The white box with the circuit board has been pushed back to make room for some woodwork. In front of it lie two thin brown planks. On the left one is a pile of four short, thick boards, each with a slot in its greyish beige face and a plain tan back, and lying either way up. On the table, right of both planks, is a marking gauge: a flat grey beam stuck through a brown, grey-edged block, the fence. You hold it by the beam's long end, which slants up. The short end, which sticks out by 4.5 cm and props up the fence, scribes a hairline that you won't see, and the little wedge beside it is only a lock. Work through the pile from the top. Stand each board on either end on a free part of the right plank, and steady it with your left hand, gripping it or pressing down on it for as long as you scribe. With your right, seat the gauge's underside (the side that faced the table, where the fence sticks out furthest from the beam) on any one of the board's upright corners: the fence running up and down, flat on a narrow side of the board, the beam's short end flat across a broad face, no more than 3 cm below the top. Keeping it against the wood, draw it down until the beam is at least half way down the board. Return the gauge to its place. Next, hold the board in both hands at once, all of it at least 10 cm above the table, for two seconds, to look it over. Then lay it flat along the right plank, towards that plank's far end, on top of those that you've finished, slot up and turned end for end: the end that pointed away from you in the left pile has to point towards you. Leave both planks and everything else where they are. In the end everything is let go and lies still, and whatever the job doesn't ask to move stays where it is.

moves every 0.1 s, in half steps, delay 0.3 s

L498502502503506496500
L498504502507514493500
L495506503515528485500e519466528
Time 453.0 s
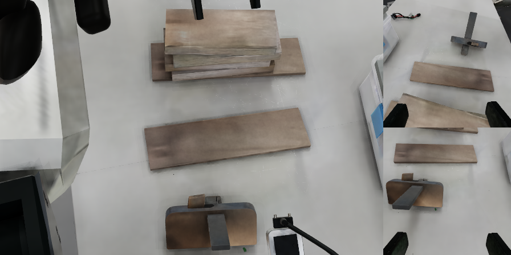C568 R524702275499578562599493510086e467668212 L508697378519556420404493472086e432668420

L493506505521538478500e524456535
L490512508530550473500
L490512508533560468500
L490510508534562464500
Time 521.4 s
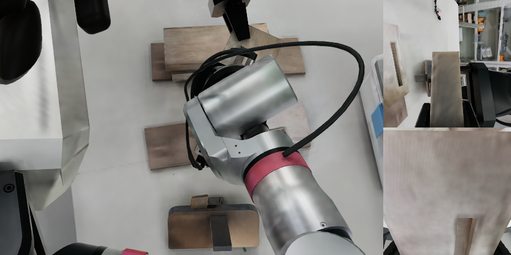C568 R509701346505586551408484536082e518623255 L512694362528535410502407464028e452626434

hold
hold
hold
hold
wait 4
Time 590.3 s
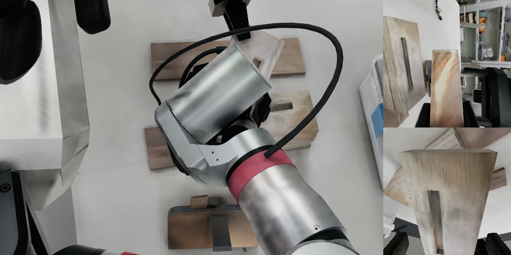C568 R508694340517587546410495543085e518619253 L512694362527536411502407463028e454624434

hold
R499504504
R500506508500496498500
R502512509
R502514511
R505516507
R509514504
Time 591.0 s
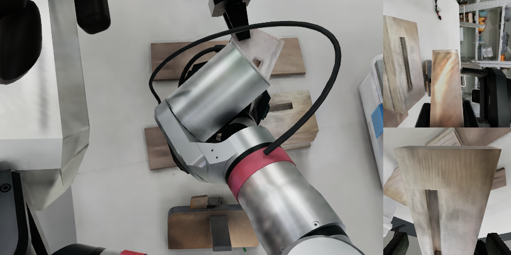C568 R508695341517587546409496541085e518620254 L512694362527536411502407463028e454624434

R510512502
R503510505
R500512508502500502500
R500514510504496509500
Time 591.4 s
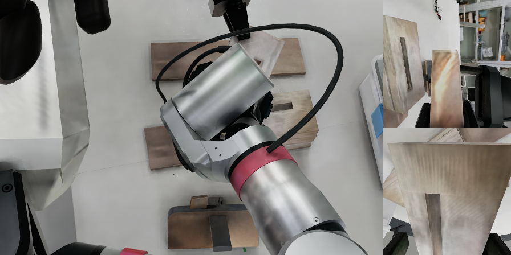C568 R510697343517587546409496541085e518622255 L512694362527536411502407463028e454624434

R498514510506494513500
R501514506508496514500
R501512506508496514500
R502508502502498509483
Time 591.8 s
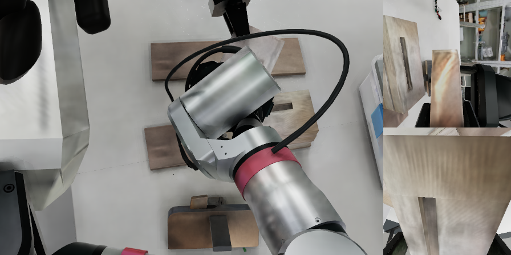C568 R510699345512587549408491539085e518623256 L512694362527536411502407463028e454624434

R502502500500500502483
R498500500500500502488
R498500500500500500488
R498500500500500500488
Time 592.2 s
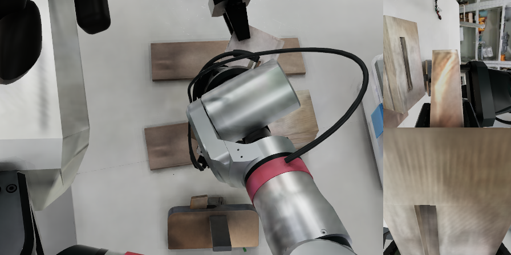C568 R510701346505585552408483536081e518624254 L512694362527536411502407463028e454624434

hold
hold
hold
hold
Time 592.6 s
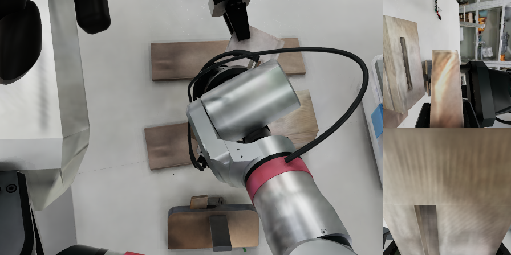C568 R510701346505585552408483536081e518624254 L512694362527536411502407463028e454624434

hold
hold
hold
hold
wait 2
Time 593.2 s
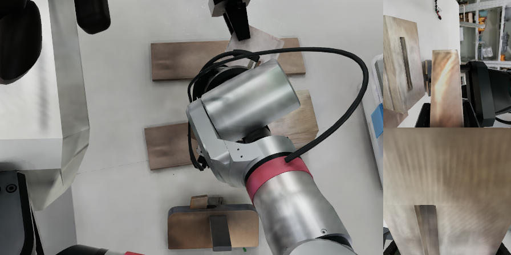C568 R510701346505585552408483536081e518624254 L512694362527536411502407463028e454624434

hold
hold
hold
hold
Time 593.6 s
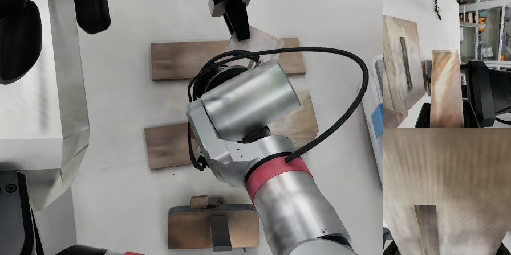C568 R510701346505585552408483536081e518624254 L512694362527536411502407463028e454624434

hold
hold
hold
hold
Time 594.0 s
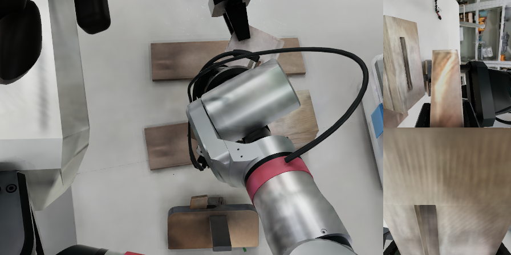C568 R510701346505585552408483536081e518624254 L512694362527536411502407463028e454624434

hold
hold
hold
hold
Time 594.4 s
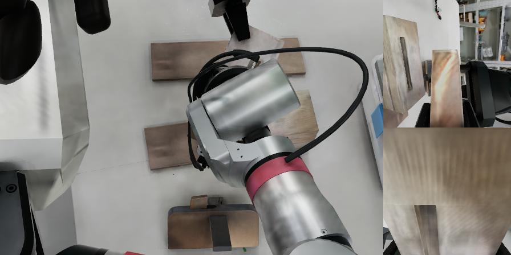C568 R510701346505585552408483536081e518624254 L512694362527536411502407463028e454624434

hold
hold
L500500500500500500526
L500500500500500500526
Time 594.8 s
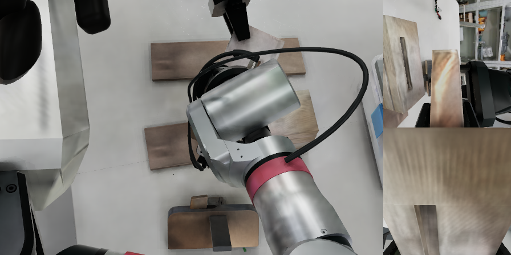C568 R510701346505585552408483536081e518624254 L512694362527536411502407463028e454624434

L498502502500500500518
R506498501 L498504502
R506498501 L498504502
R504498501 L498504502
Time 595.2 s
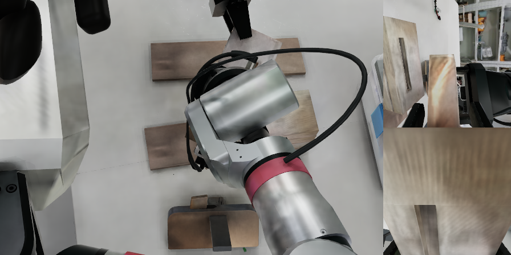C568 R509702345504586551408483536081e518624254 L513693362527535411502407464050e454624434

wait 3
L495494515
L492488529
R504500499498508502490 L481482566502500500534
R506502499495516503490 L474474593502500500534
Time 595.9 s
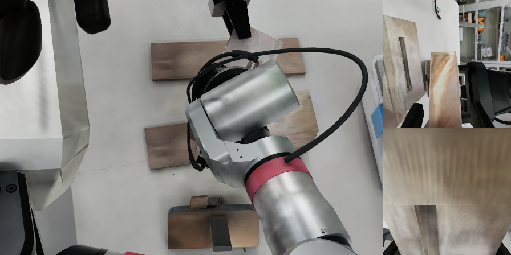C568 R509701346505586552408483536081e518624254 L512693362527535410502407464052e453624434

R512502500489532506490 L473480607502498500521
R515504499482546509490 L471488606500498502505
R518504500480554508490 L476496579
R520506500480558510490 L486500552
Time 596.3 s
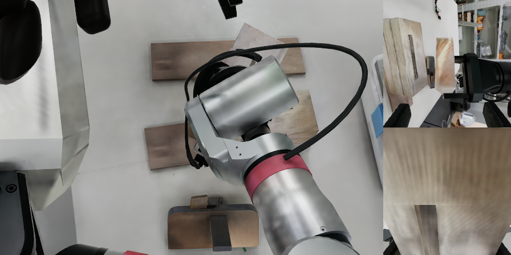C568 R511702345508587548413483546081e518625256 L508689376527535410501407464082e448619436

R522514500478560510490 L491500523
R523522498477562512490e492522562 L496502509
R521528498480556510490e489526557
R519532498482552511490
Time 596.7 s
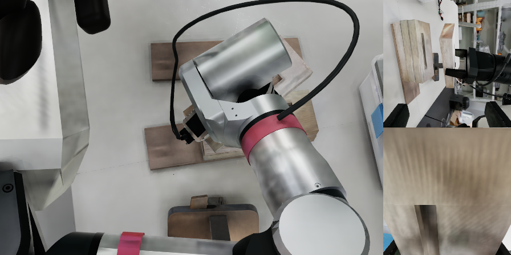C568 R516703344518594529441487580081e518625266 L504687390527535410502407464084e445618437

R513544498486538508490
R506552499491524504490
R499552496493510503490
R498546498e493510515
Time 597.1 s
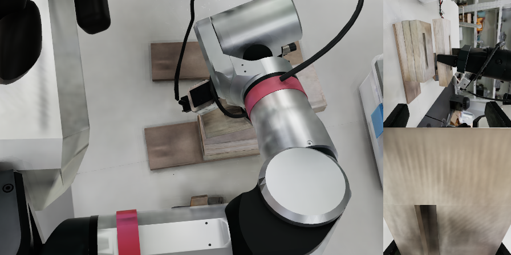C568 R521709344518598508478496597081e516629277 L504688391527535410502407464084e444617437

R498526498e496500509
R499508496
hold
hold
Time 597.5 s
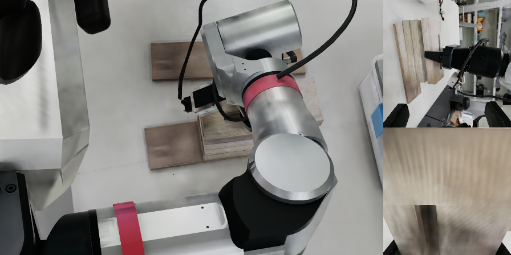C568 R522718344517598503485499599081e514634281 L504688391527535410502407464084e444617437

R498506500
R496512499
R496514497
R496516497
R498510498498500500514
R496506497498500500505
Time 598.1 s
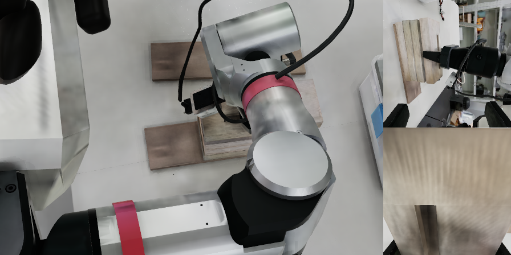C568 R522719343517598503485499599081e514634282 L504688391527535410502407464084e444617437

R498502500
hold
hold
hold
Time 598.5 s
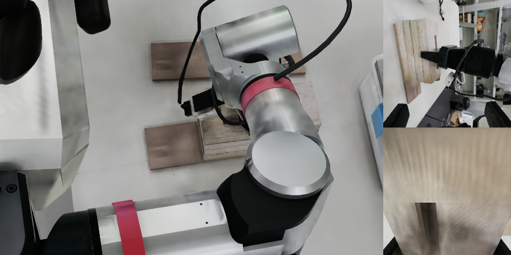C568 R522721343518598503485500599085e514635282 L504688391527535410502407464085e444617437

R498498498
R498492498
R500486500
R502482500
R500482500e504476501
R500482500e504474501
R502482498
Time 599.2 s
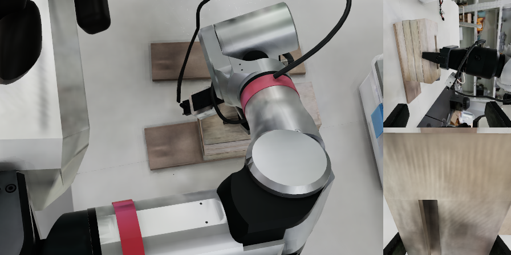C568 R521719343518598502485501599085e514633282 L504688391527535410502407464085e444617437

R502484498
R502486498
R502486500
R500492500
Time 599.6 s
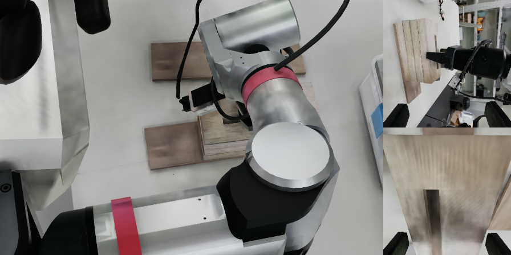C568 R521716343518598502485500599085e515630282 L504688391527535410502407464085e444617437

hold
hold
hold
R500484498
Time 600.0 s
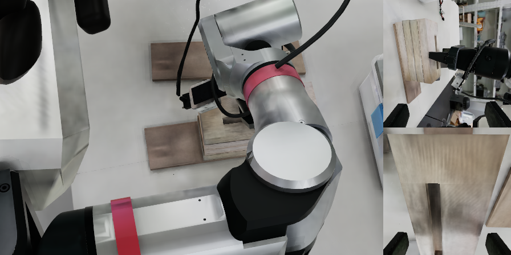C568 R521714343518598502485500599085e515628282 L504688391527535410502407464085e444617437

R500468500
R500452488
R497442473
R493448433
R487458402e514448407
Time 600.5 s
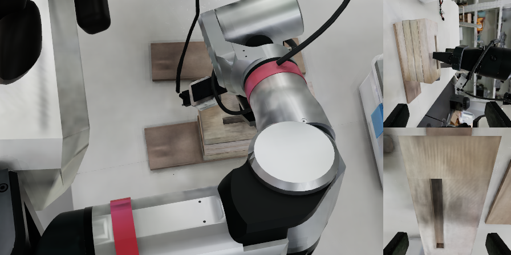C568 R521709342518598502485501599085e516626280 L504688391527535410502407464085e444617437

R488468394e507454402
R487472402
R489482429
R495490454
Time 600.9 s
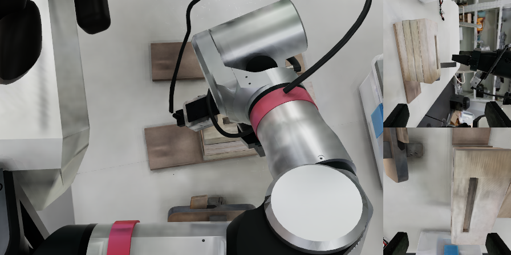C568 R519699328518598502485500599085e518617267 L504688391527535410502407464085e444617437

R498496479
R499500494
hold
hold
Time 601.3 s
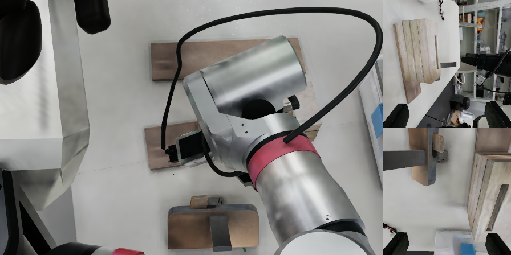C568 R517696315518598502485500599085e517613254 L504688391527535410502407464085e444617437

hold
hold
hold
hold
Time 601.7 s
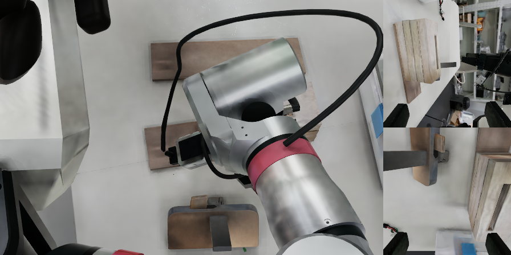C568 R517696314518598502485500599085e517613253 L504688391527535410502407464085e444617437

hold
hold
hold
hold
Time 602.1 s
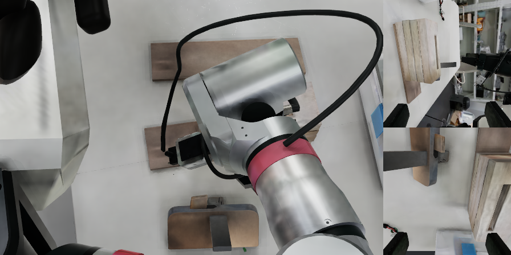C568 R517696314518598502485500599085e517613253 L504688391527535410502407464085e444617437

hold
hold
hold
hold
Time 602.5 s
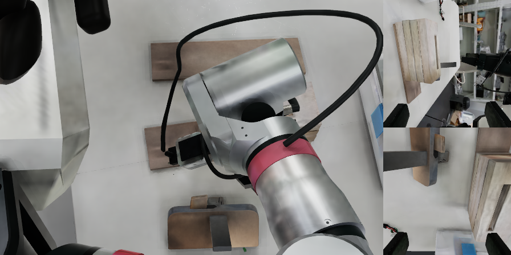C568 R517696314518598502485500599085e517613253 L504688391527535410502407464085e444617437

done
